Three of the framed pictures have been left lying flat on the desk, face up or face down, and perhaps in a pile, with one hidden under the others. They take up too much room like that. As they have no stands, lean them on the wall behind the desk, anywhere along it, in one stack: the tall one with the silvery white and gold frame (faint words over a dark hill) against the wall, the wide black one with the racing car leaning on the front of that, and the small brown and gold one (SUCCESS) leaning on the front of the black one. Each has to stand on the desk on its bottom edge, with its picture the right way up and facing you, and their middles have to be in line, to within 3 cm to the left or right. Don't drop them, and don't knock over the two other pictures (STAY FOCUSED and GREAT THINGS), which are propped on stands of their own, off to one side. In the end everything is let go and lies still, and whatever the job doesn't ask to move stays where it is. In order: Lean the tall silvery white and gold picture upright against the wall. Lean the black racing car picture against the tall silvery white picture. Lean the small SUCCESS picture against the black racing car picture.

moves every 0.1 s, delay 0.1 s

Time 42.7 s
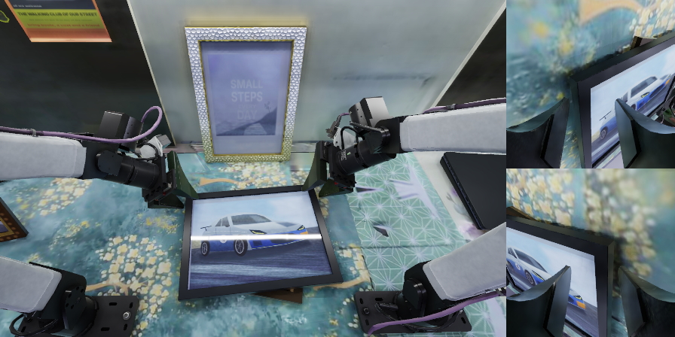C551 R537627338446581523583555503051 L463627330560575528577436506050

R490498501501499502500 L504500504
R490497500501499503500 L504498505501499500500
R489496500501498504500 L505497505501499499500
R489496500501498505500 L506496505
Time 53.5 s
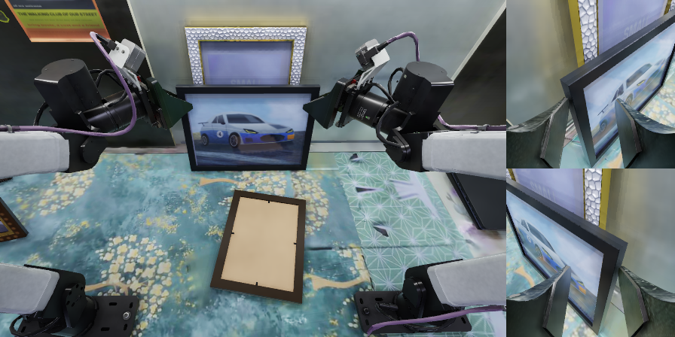C551 R534582369430504571571511570051 L462581367569504572572493431051

R514492488500502501500 L484497488499497500500
R513496481497505501500 L487502480496495500500
R502504473491506502500 L498506474492493498500
R495509471487508503500 L505510473489492497500
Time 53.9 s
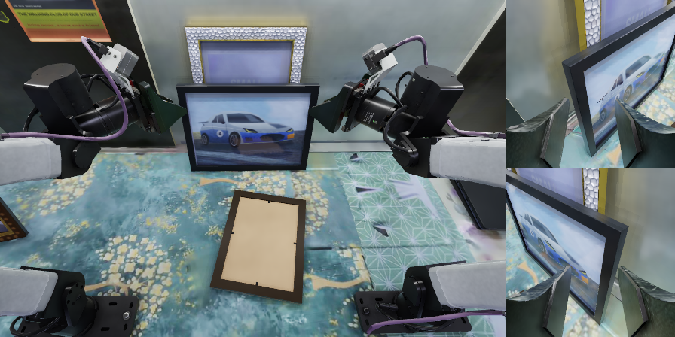C551 R537583365431506572572514568051 L459583364568506573573492432050

R489516470482510504500 L510516475487489496500
R486522470479512504500 L511519478485487496500
R488524472479513502515 L508520481485485497516
R490524473479514501515 L506519483485484497516
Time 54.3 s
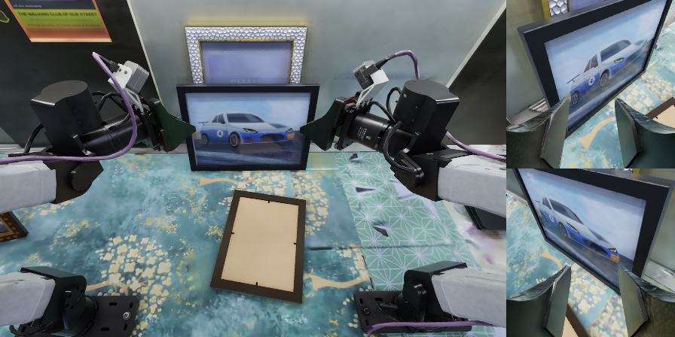C551 R530589354432517571573528563054 L466588354567513573574482435053

R496518481484513500510 L500514489489485498509
R498517480485513499500 L500514488490485499500
R497517478486513499500 L501514487490485499500
R495516476487511499500 L503513485491487499500
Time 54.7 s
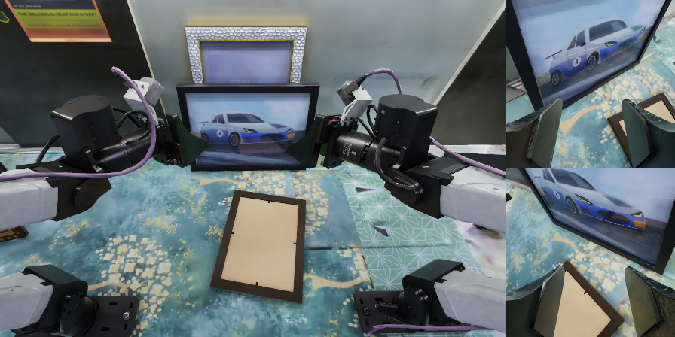C551 R525596344436531571576539552066 L471594347562522575578473443066

R496515474487511498500 L502514484491487499500
R497516473488511497500 L501514483491486500500
R498514473489510497500 L502513482492487500500
R500514471490510496500 L501512481493487501500
